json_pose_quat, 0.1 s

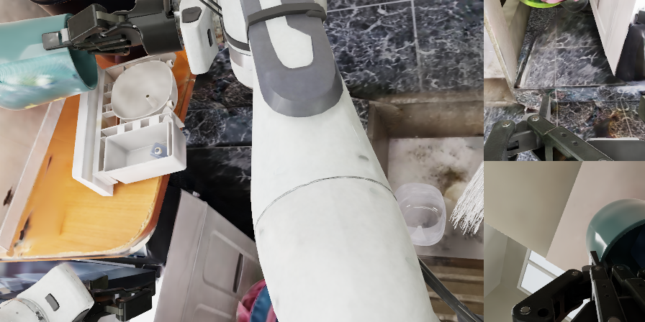R 493 269 882, -31 90 29, 35 40 -85, 5. L 241 274 589, 46 1 -89, 1 100 2, 88. Camera 165 -197 1218, 39 41 -83, 17 -91 -37
{"right": {"position": [0.493, 0.269, 0.882], "rotation": [0.802, -0.545, -0.235, -0.060], "gripper": 0.005}, "left": {"position": [0.241, 0.274, 0.589], "rotation": [0.236, 0.006, 0.972, 0.006], "gripper": 0.088}}

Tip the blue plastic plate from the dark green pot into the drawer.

{"right": {"position": [0.495, 0.257, 0.864], "rotation": [0.840, -0.492, -0.216, -0.076], "gripper": 0.000}}
